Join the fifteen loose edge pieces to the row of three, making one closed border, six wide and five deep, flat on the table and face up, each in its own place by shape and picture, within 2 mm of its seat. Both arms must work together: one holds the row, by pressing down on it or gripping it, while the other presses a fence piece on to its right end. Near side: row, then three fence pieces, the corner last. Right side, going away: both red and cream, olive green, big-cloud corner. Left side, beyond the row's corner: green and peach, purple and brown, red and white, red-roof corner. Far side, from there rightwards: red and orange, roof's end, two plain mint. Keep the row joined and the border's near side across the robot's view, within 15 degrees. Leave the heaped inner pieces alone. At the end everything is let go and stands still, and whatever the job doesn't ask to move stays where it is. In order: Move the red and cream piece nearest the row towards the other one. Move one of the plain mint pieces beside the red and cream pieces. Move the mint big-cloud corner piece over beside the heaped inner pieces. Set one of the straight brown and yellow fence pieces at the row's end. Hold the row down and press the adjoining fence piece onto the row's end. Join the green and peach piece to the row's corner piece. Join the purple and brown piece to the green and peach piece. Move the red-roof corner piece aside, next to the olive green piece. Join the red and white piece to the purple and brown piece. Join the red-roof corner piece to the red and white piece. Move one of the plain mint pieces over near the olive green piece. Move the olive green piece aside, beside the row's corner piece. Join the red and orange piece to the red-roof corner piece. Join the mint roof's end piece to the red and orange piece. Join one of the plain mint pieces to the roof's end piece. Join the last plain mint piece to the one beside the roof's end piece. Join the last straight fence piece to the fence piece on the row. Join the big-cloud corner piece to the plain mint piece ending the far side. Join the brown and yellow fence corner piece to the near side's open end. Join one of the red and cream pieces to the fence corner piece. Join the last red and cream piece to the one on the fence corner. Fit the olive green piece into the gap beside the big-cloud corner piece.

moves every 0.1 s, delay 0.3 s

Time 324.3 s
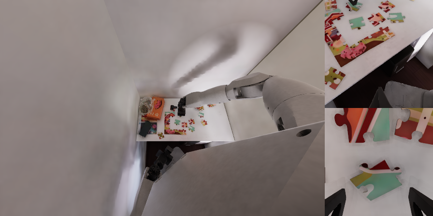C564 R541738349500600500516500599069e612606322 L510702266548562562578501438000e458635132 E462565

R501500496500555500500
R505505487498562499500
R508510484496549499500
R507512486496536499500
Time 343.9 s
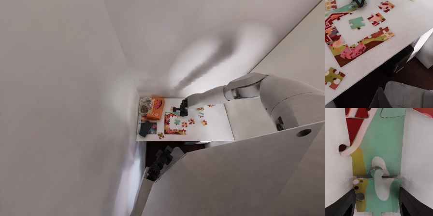C564 R547744349501600498505502600047e609605324 L510702266548562562578501438000e458635132 E462565

hold
hold
hold
R500499500500500500514
R500499500500500500506
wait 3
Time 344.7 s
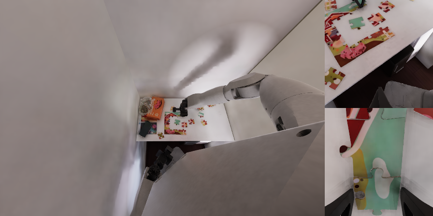C564 R547744349501600498505502600055e609605324 L510702266548562562578501438000e458635132 E462565

hold
R500500499500500500506
R500501497500500500506
R500501497
R500500498
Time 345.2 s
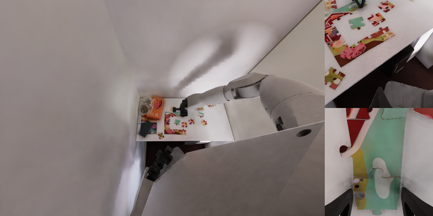C564 R547744349501600498505502600055e609605324 L510702266548562562578501438000e458635132 E462565

hold
hold
hold
R500499500500500500495
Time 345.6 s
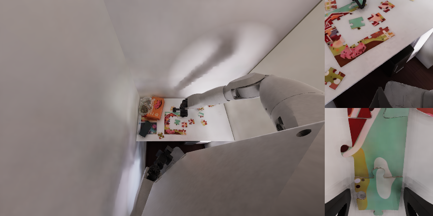C564 R547745349501600498505502600058e609605324 L510702266548562562578501438000e458635132 E462565

R500499500500500500495
R500499500500500500494
hold
hold
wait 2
